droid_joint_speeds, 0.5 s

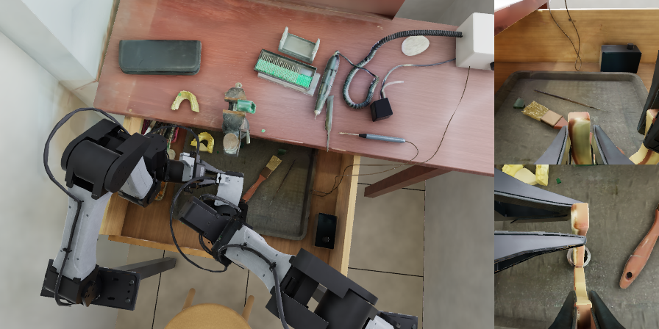R joints 65 124 65 -9 23 60, 240 52 -50, 51 14 -85, 5 -99 -14, 9. L joints -16 147 40 77 69 27, 292 66 -53, 5 -98 -18, -100 -5 1, 17. Camera 146 -20 871, 20 3 -98, 15 -99 0

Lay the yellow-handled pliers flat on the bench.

[0.00, 0.00, 0.00, 0.00, 0.00, 0.00, 1.00, 0.01, 0.02, 0.00, 0.06, 0.00, -0.03, 1.00]
